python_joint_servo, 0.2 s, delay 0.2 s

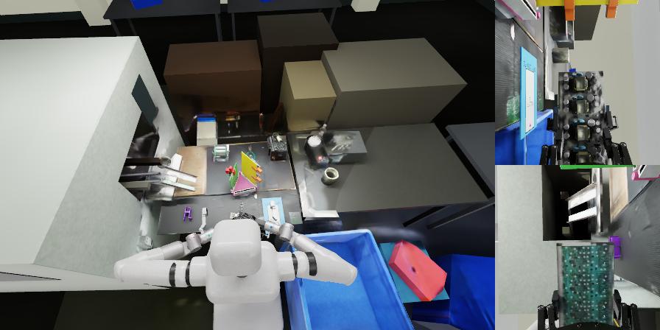R joints -8 50 -38 -115 116 20 18, 300 -8 148, 42 91 0, -1 0 -100, 66. L joints -19 69 75 -120 -128 3 -30, 278 21 148, 42 -91 -1, 1 0 100, 52. Camera -110 -30 1330, 53 -2 -85, -6 -100 -2
right.servo_j([-0.143, 0.872, -0.670, -2.002, 2.029, 0.349, 0.305])
right.gripper.move(0.066)
left.servo_j([-0.337, 1.202, 1.302, -2.096, -2.228, 0.051, -0.519])
left.gripper.move(0.052)

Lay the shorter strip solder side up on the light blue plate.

right.servo_j([-0.143, 0.869, -0.670, -1.999, 2.027, 0.350, 0.307])
right.gripper.move(0.026)
left.gripper.move(0.017)
